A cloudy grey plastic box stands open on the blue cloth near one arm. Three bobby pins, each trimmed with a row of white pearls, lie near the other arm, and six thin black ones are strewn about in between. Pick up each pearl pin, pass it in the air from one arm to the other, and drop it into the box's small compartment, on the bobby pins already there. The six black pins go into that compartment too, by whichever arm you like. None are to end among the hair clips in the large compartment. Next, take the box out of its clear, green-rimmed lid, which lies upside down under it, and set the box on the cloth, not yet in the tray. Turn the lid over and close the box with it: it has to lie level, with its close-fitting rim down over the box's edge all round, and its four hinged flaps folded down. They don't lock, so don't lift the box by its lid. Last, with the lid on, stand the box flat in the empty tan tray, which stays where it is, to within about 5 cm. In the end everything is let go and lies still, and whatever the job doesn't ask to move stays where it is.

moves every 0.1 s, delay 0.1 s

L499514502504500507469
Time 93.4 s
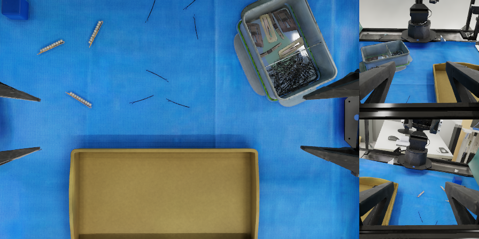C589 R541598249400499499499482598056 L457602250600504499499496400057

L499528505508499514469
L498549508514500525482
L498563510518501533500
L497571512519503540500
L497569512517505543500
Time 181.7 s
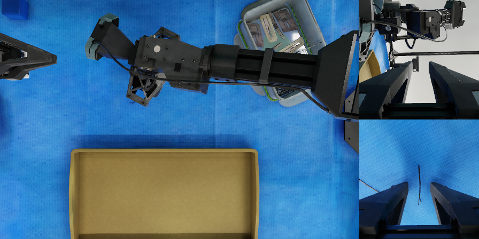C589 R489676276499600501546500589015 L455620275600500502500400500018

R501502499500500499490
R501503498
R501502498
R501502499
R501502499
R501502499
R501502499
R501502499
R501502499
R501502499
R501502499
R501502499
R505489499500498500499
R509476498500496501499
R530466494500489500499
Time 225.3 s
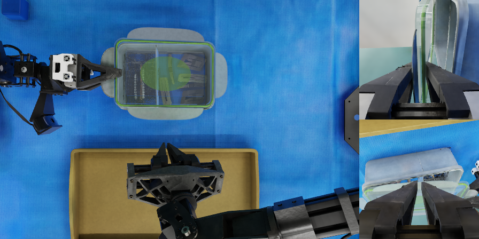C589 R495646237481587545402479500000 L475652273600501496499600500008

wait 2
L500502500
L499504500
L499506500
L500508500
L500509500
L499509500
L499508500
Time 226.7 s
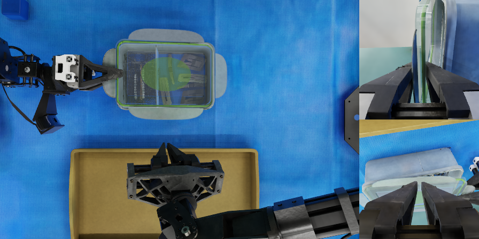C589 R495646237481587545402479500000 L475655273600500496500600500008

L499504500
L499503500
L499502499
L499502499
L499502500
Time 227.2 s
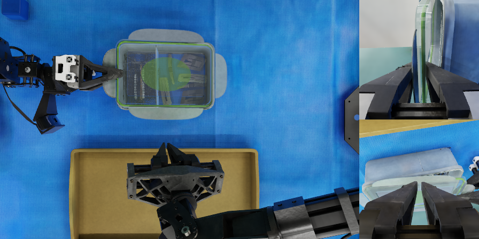C589 R495646237481587545402479500000 L475655273600500496500600500008

L499502500
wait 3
L500501500
L501501499
L501501498500500500514
L501500498500500500509
L500499498500500499506
L501498497
L501497497
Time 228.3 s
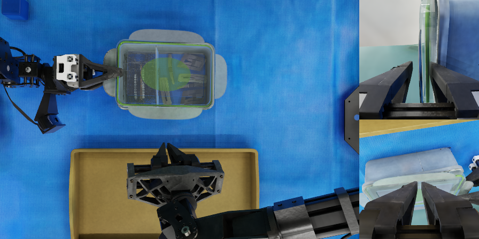C589 R495646237481587545402479500000 L475656273600501498499600501017

L501497497
L496497497
L490496497
L480497498
L473497501
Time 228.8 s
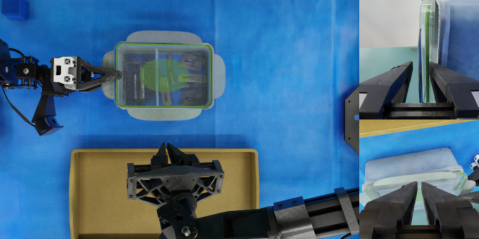C589 R495646237481587545402479500000 L473655272600500496500600501017

L466496503
L463495502
L473481501497500500500
L484467499496501500500
L500454504485516498500
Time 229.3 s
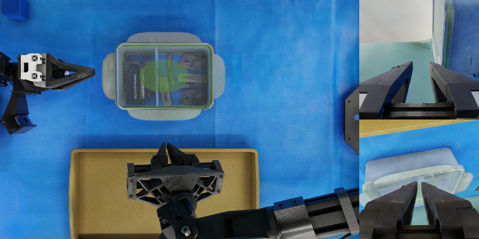C589 R495646237481587545402479500000 L461651273600500497500600500017

L510449511474529497500
L525468529478538511484
L536487535488545523484
R499503504 L542502540503540538495
R500506509 L543508543513533546500
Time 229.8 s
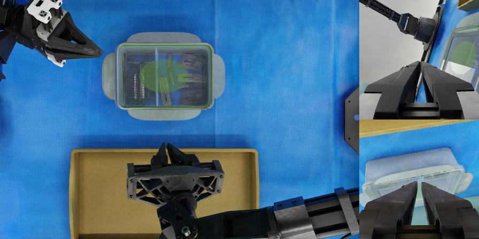C589 R495646237481588544402479500000 L470637280586506449475592470000

R501510515 L545513540522519550500
R501512523 L547517537527509551500
R501514525 L546524529528500544500
R500513526 L545529522526494536500
R500510520 L536525513518495519500
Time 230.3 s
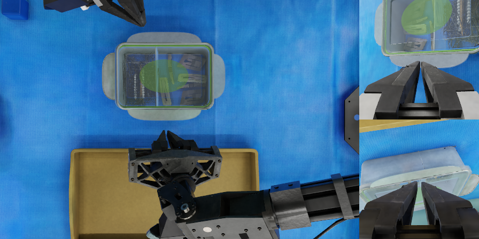C589 R495651244481588544402479500000 L487647294541572444412548497000

R501508516 L528517509510498506500
R501504509 L517505508505499499500
R501502505 L510497508502499497500
R501500502 L508492506502499497500
R501500502 L507491505502499497500
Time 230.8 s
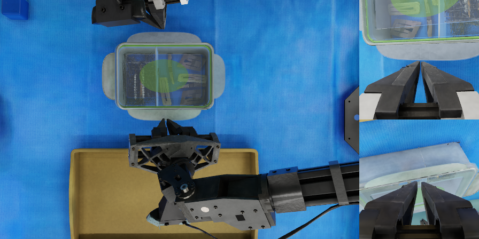C589 R495653248481587544402479500000 L494656295531583453406535500000

L507490505502499497500
L507490505501499497500
L505492503
L503494502
L502496502
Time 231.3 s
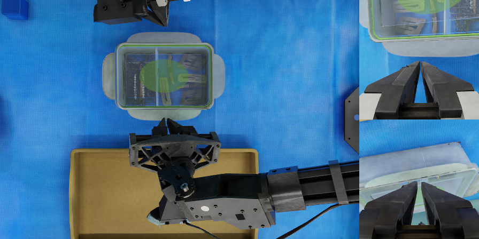C589 R495654248481587545402479500000 L496654296532583454407537500000

L501497502
hold
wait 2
R499506503 L499505496
R497513505 L498512492
R497517507 L497517491
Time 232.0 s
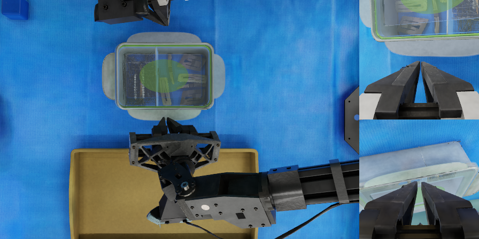C589 R494654249480587544402478500000 L496654296534582454407537499000

R499521506 L497518491
R501525506 L498519489
R501525505 L499521487
R501523508 L499520485
R502520510 L498520484
